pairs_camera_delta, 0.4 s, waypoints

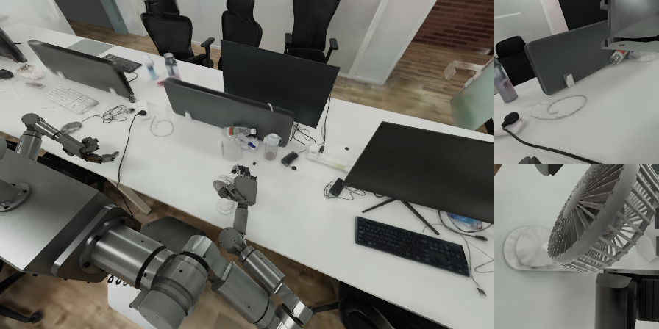R -76 98 900, -60 19 78, -58 56 -59, 104, tips -60 -37 150, -93 -155 147, -70 -178 144, -6 -90 64. L -766 -108 1044, 33 -47 82, 93 31 -20, 129, tips -62 47 147, -95 192 126, -74 219 119, -11 105 32. Camera 940, 1 -58 -81

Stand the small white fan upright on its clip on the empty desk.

R: position x=-6 y=+0 z=+12 rotation rx=+0.4 ry=+0.2 rz=+0.5 grip=-97 thumb thumb_x=+1 thumb_y=-26 thumb_z=-12 index index_x=+20 index_y=+33 index_z=-8 middle middle_x=+28 middle_y=+50 middle_z=-13 ring ring_x=+0 ring_y=+0 ring_z=+0 | L: position x=+0 y=-1 z=+0 rotation rx=+0.1 ry=+0.0 rz=+0.0
